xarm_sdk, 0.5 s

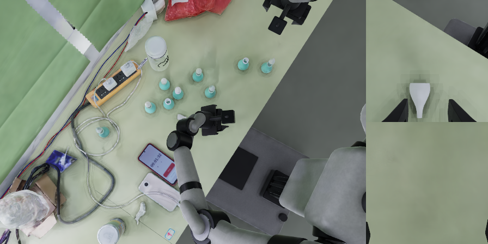R 293 -464 187, 0 0 -100, 100 -2 0, 89. L 289 -89 45, -65 -36 -67, -49 87 1, 30. Camera 362 101 1157, 6 -11 -99, -89 -46 0
right.set_servo_cartesian([293.2, -464.0, 186.9, -179.7, 0.1, 89.0])
right.set_gripper_position(842)
left.set_servo_cartesian([289.3, -88.8, 44.6, 179.4, -47.8, -150.3])
left.set_gripper_position(288)

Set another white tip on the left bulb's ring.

right.set_servo_cartesian([292.9, -464.0, 187.0, -179.7, 0.1, 89.0])
left.set_servo_cartesian([286.5, -95.2, 30.8, 180.0, -47.5, -150.5])
left.set_gripper_position(301)
